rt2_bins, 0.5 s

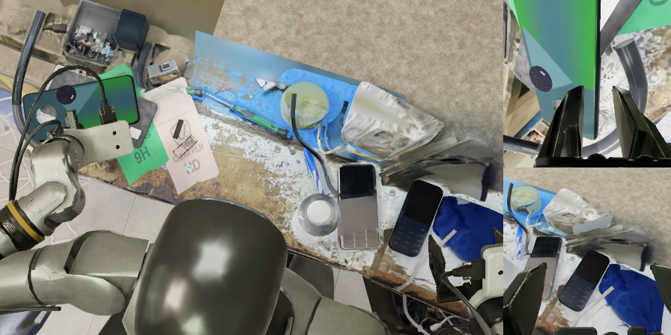R 165 -270 168, 74 34 -57, 41 -91 -2, 82. L 165 300 37, 38 21 -90, -79 -43 -44, 20. Camera 27 -23 983, 18 5 -98, 30 -96 0

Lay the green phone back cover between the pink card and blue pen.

0 128 128 128 128 128 128 0 130 133 124 128 128 128 188
